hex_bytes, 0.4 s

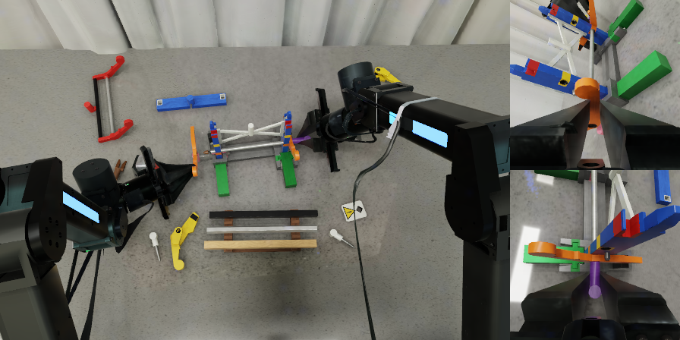R 103 698 355, -54 83 14, -13 -25 96, 11. L -131 686 278, 81 25 53, 7 86 -51, 9. Camera 761, 0 93 38, 100 0 0

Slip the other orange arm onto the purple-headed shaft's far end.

800800800800800800FFF7FE806810800800800FFF
